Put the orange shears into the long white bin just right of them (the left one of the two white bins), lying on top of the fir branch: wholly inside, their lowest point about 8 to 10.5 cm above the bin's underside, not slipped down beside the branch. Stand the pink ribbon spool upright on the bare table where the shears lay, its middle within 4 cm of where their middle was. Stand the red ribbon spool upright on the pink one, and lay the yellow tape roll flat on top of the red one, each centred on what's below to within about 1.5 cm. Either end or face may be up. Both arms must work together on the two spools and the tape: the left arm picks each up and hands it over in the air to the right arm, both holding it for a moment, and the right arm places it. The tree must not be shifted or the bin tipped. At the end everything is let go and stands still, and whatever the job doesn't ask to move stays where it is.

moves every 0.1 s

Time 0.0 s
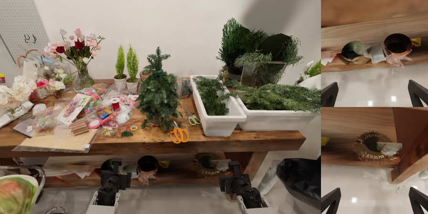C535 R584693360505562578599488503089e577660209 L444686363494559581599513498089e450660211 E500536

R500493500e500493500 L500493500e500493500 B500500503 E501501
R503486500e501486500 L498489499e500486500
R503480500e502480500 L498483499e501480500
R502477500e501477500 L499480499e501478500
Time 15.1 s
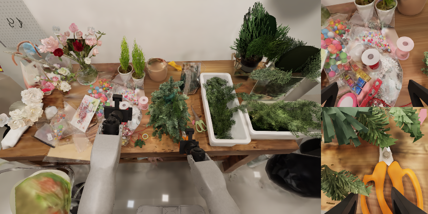C557 R530726336485577562599513508043e559652201 L442679366493559581599513499089e449652214 E500557

R504499502
R502499501
hold
hold
hold
R500498501
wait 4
R500500503499499500500
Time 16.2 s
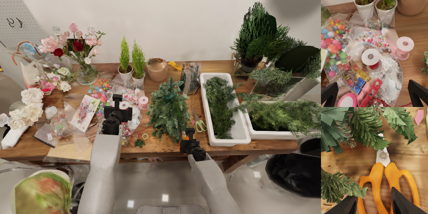C557 R531726337485577562599513508043e560652202 L442679366493559581599513499089e449652214 E500557

R501502507
R501504517500498500500
R501506525500497500500
R502508530e511500534
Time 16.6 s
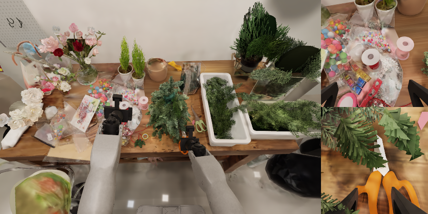C557 R532730343484578561599512511043e561652209 L442679366493559581599513499089e449652214 E500557

R502509532501498500500e511499536
R502510526
R503511519
R500509512
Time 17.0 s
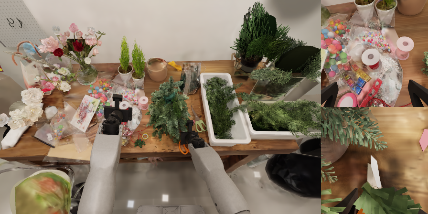C557 R533734353484577562599511512043e563652220 L442679366493559581599513499089e449652214 E500557

R499509506
R498505502
R498502500
R498501499499499501460
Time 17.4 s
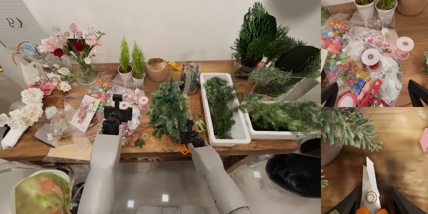C557 R533736354484577562599511512036e563652222 L442679366493559581599513499089e449652214 E500557

R499501498499499501460e505499501
R499500499500500500471
R499500498500500500479
R500500499499500500479
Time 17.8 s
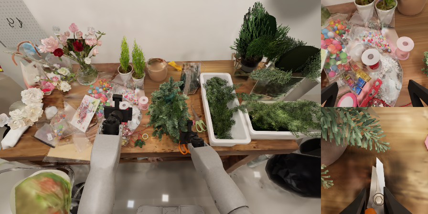C557 R532736354482577562598512513022e563652222 L442679366493559581599513499089e449652214 E500557

R500500499499500500479
hold
hold
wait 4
R501496499
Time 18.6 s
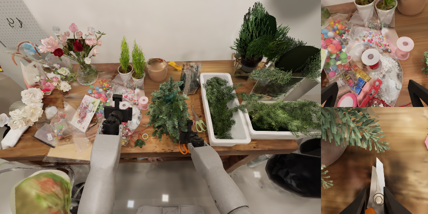C557 R532736354482577561598512513022e563652222 L442679366493559581599513499089e449652214 E500557

R502493499
R504483499
R504473498
R504458499
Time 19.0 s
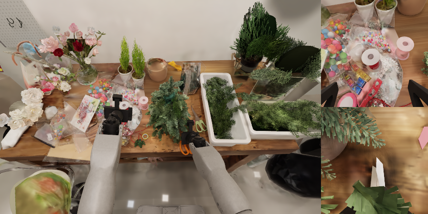C557 R533733352483579559598512513022e565652220 L442679366493559581599513499089e449652214 E500557

R505448500
R505438501503501500490 L502501502500500500492
R504433501503501500490 L503503504499500500492
R504433503 L507509509498500499500
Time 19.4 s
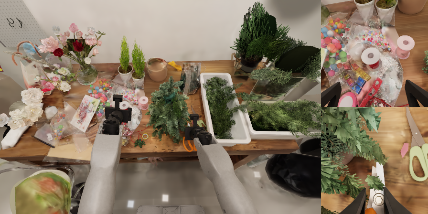C557 R536711350484579560599511512022e567652213 L442680367493560580599513499081e450652215 E500557

R506435505503501500490e507498496 L510510515498501498500
R519446510503502499490e514498503 L516515522498501498500
R529455514503501498490 L518519525497501497500
R545469520502501498490 L521523529496501497500
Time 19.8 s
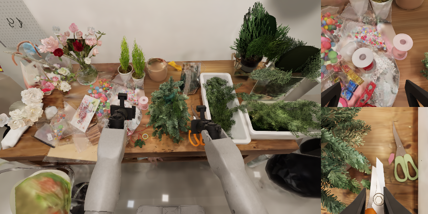C557 R542696352486579560599510511022e571652213 L446687373495563577599511498081e452652222 E500557

R554477524502502498490 L522523532496501497500
R560482526503502498490 L523524533496501497500
R562486526502501498490e546490521 L523523533496501496500
R558493525502501498490e548488521 L523524533496501496500
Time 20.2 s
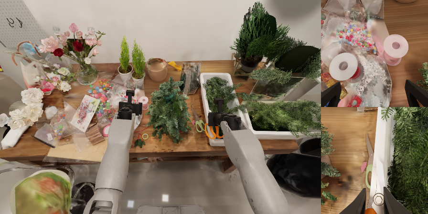C557 R567692361489579561599507508022e585650220 L454700385498569573600507496081e457649238 E500557

R559494526502501497490 L523523533496501496500
R546503524502501498490 L523521531496501497500
R534511522 L522519530496501497500
R515523517 L519515525497501497500
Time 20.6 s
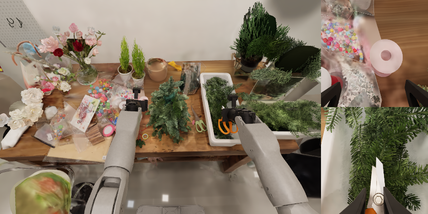C557 R586697369493578562600504506022e597647227 L461710396501573568600503495081e461644253 E500557

R503531513e508494515 L515511521498501498500
R498530510e504495513 L511506514e498489520
R498525510 L508504509499501499500e496492514
R502513510 L503501504
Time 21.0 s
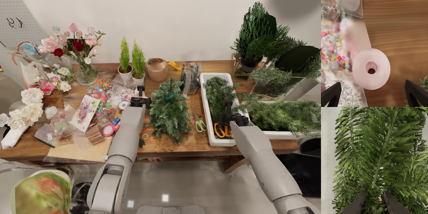C557 R585712370492579561600506506022e598646231 L467713401504574567600500493081e462641261 E500557

R499506509 L497500502
R497500507 L498498501
R498500504 L499498501
R497498502 L499498501
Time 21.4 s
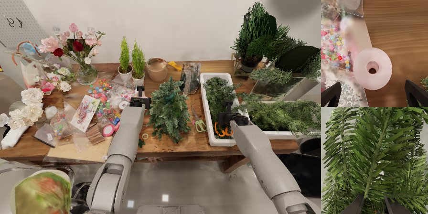C557 R586713372491578562600506506022e598646233 L466714401504574567600500493081e462640261 E500557

R498498501 L499498501
R498498501 L499498501
R497497501 L499498500
R497497501
R498497501
R498497501
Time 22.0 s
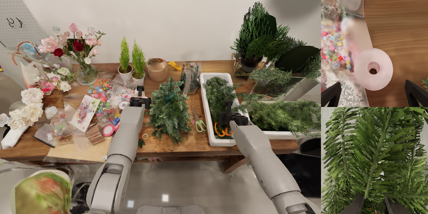C557 R586713372492578562600505507022e598646233 L466714401504574567600500493081e462640261 E500557

R498497501
R498498501
R498498501
R499498500
hold
R499498500
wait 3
R499499500500500499521 L500501503
R500499500500500499521 L501504507
R499499500500500500519 L502509512
R498499499 L503510518
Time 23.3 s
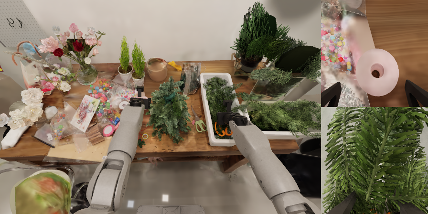C557 R586713373493577563600504507041e597646233 L465718404504574567600500494081e462638266 E500557

R500495499 L504510518
R501492498 L506507517
R502481495502500499500 L506504512
R503474491505500499500e514497482 L505502508
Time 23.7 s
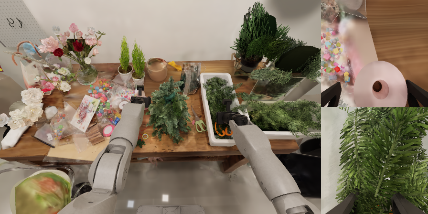C557 R583708372491576564600505508041e598646230 L464721409504574567600500494081e463632275 E500557

R503464484509499499500e520497470 L504499504500500500460
R506459478511499497500 L504499501500500500460
R506460475512499497500 L504499500500501500460
R502465475512498498500 L504499500500501500460
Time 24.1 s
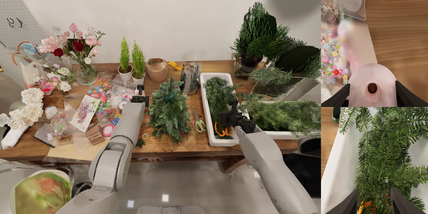C557 R583693365490566575599503510041e604646218 L465721410504574567600500494053e464630277 E500557

R501476481509498498500 L502499500500500500460
R503485487506499498500 L503499499500500500460
R505492495503501498500 L503499499e495499500
R506493500 L503499500e495499500
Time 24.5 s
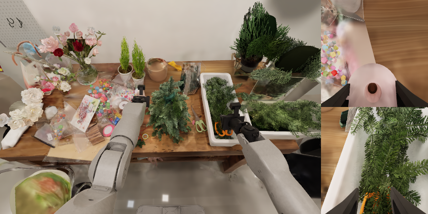C557 R582689360490561579599501512041e606645211 L466721410503574568600501494053e463631277 E500557

R505495502 L499498501
R504496501 L496499500
R504496501
R503496501
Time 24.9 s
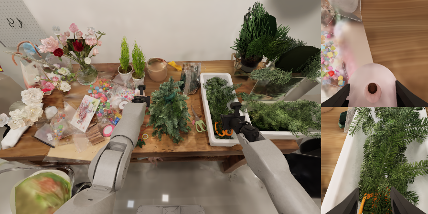C557 R583688360491560579599501511041e606645211 L467721410505574568600500493053e463630277 E500557

R502497501 L498499500
R501498500 L498499500
R501498500 L498499500
R501498500
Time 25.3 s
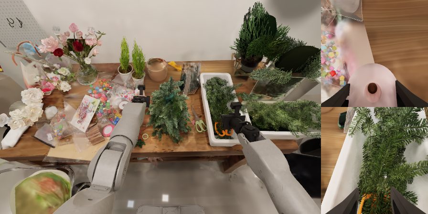C557 R583688360491560579599500511041e606645211 L466721410504574568600500494053e463630277 E500557

R501498501
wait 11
L501498500
hold
L500498500
L500494500
L500491500
L500483498
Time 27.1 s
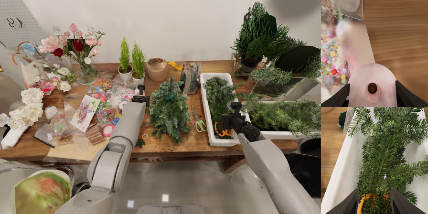C557 R583688360491560579599500511041e606645211 L466720409504574567600501494053e462632275 E500557

L500477496
L496470491501501497490
L492467484502501494490
R497498496500499502540 L485464475503502491490
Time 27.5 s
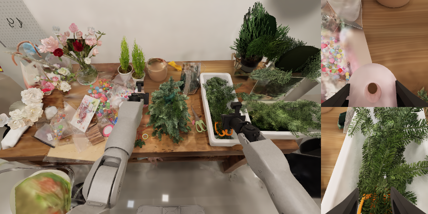C557 R583688360491560579599500511041e606645211 L467709407508573568600497492053e459638266 E500557

R494497492500499504540 L480466466503502489490
R488494484501499509531 L478470456503503486490
R482496475501499512512 L476473450504503483490
R474496463501498517500 L480478442504504481490
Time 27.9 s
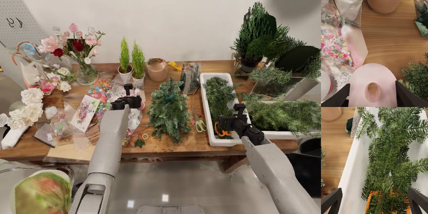C557 R581684355483556581599511512085e606644204 L459696391527566570596475487053e448647244 E500557

R467496455500497521500 L483482437504504480490e471512434
R461494447501496525500 L491486432505505478490e475509431
R461494444501497526500 L495489428505506476490e480506430
R461496445501497527500 L501493425505505475490e488503429
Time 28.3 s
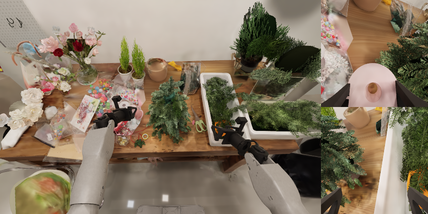C557 R566680337462544581588543518086e601643186 L456691369547552571585451480053e441650223 E500557

R461499447501497527500 L509495423505505475490e494501429
R463503453501497527500 L519497422506506474490e502499431
R465506456501497528500 L525497423506506473490e508497435
R467512462501498528500e470496475 L533499427505505473490e514495441
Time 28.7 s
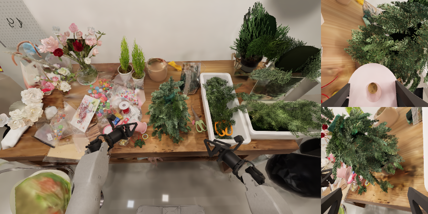C557 R553680321445526580567570524086e595641173 L461690348563532570567432471053e440650204 E500557

R468518466501498528500e469498482 L540500432505505474490e520494449
R466521468501498529500 L545500443504505477490
R466522470501497528500 L547499452504505478490
R471521473500498526500 L550495462505504478490
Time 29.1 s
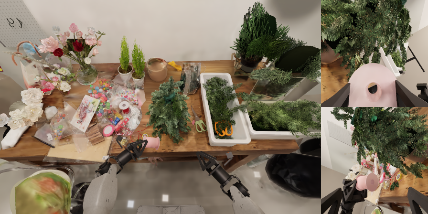C557 R539687307436496577530591529086e583641168 L479689323575500566535415460053e449649187 E500557

R474519476501498524500 L552497466504504479490
R478513482501499519500 L552498472503503481490
R482511487500499515500 L550497477503503482490
R488505492501499511500 L540496485503502485490
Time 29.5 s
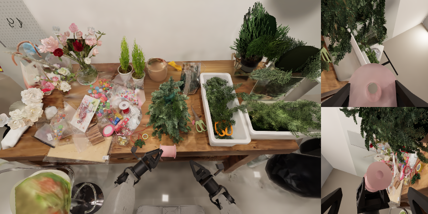C557 R530693299437479575505595531086e577643169 L499690312576478561511411456053e458649184 E500557

R492503496501500507500 L532497489503502488490
R496501499500500504500 L520495496502501492490
R498499499 L513494500502500495490
L506494501e496499502
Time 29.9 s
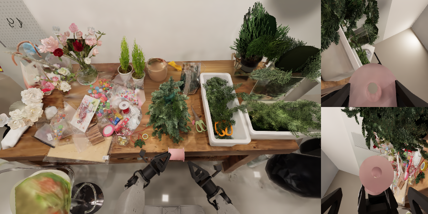C557 R530694299438476575501595531086e575643171 L507690309575471560502411454053e463649185 E500557

L502494501e493499501
L500496500
L496497502
L497496502
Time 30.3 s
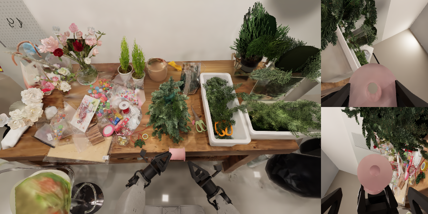C557 R530694299438476575501595531086e575643171 L508689310574469560501411454053e462649185 E500557

L499496501
L501496500
L501497500
L500498500
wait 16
R498497503
R497496506
R492495512
R489493518
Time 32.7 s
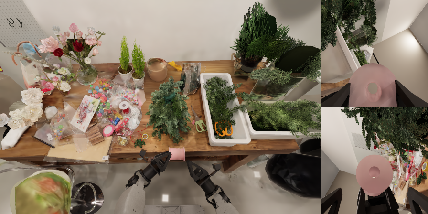C557 R528693301438476575500595531086e574644172 L508689310574469560501412453053e462649185 E500557

R486491522
R486491522
R488492518
R491494514
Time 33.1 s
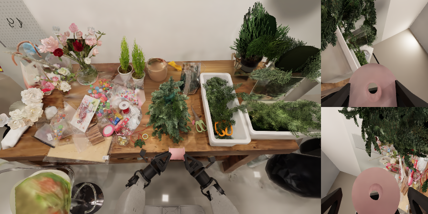C557 R523690308439475575500595532086e571646176 L508689310574469560501412453053e462649185 E500557

R495497508
R497499505
R499500503499500499460
R500500502499500499460
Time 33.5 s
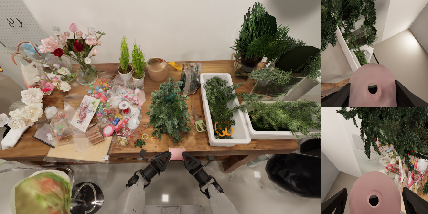C557 R522690310439475575500595531072e570646177 L508689310574469560501412453053e462649185 E500557

R500499501500500499460
R500499501500500499460
R500498501500500500460
R500498501500500500460
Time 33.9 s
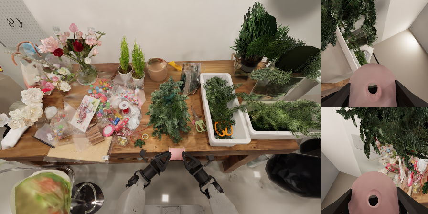C557 R522690310439476575500595531054e570646177 L508689310574469560501412453053e462649185 E500557

hold
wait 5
L500499500500500500538
L500499500500500500538
L500498500500500500533
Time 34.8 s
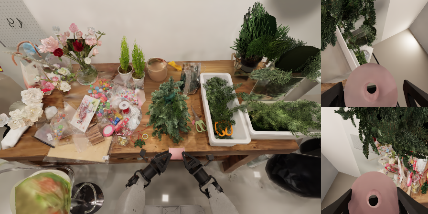C557 R522690310439476575500595530054e570646178 L508689310574469560500412453082e462649185 E500557

R500498499 L500498500500500500513
R500498499
R500498499
hold
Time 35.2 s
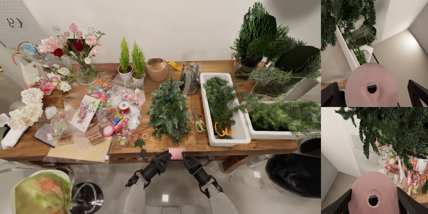C557 R522690310439476575500595531054e570646178 L508689310574469560500412453088e461649185 E500557

hold
L497500499
L494500498
R501500501500500497490 L486500499499500502500
R502501502499501495490 L478501500499499504500
R504504506498502489490 L467502505499498508500
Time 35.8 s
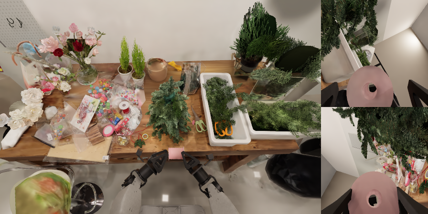C557 R521691311438479576505595530054e570646177 L502689310575472560504412453088e458649185 E500557

R505504508497503485490 L462503509498497511500
R509507510496505479490 L456502518496497516500
R512509512495505475490 L453501525496496520500
R512510513495505473490 L452498534496496524500
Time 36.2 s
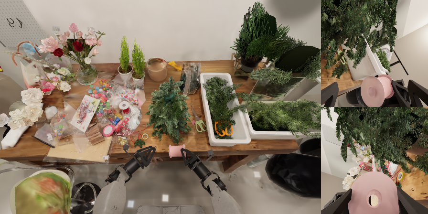C557 R524696316440504580536591522054e572646176 L484692318575494566528412461088e449648185 E500557

R512508514495506473490 L453497539495495526500
R512508515495506473490 L457494545496495527500
R510508514495505473490 L459492548497495527500
R510509515495505473490 L460495549496495527500
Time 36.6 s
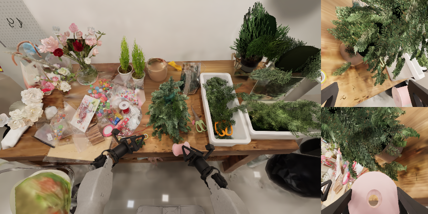C557 R529702321454533583570571511054e573646176 L467694335566528570562427471088e441649193 E500557

R512508519496505473490 L460494549496495527500
R512508523496505473490 L461497551496495526500
R511509525495505472490e488506522 L464499552496495525500
R511511527495506473490e485507526 L468505553496495524500
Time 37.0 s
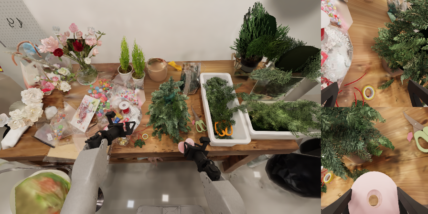C557 R535707329478553582593537501054e571648183 L451695354544554572587454481088e435650208 E500557

R509513528496506474490 L470512552496496523500
R506514526496504478490 L473517552496496521500
R509515526496504480490 L473519554496496520500
R509516523498504485490 L478519552497496518500
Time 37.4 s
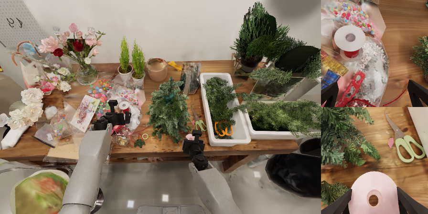C557 R538715338501561579600507494054e566651194 L440704372522569569597480489088e434648227 E500557

R506515520499503490490 L482518550497497516500
R502514513499501495490 L487514542498497513500
R501513509 L491510536498497510500
R502509505 L498506524499499506500
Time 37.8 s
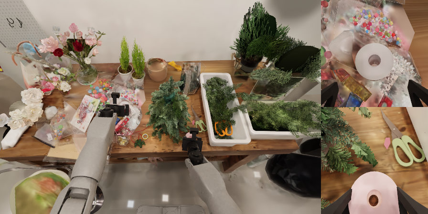C557 R539720342506562578600500492054e564652201 L433710386507573568600497493088e435645244 E500557

R501506502 L501505515499500503500
R501503501 L500502506
R501504499
R500503498
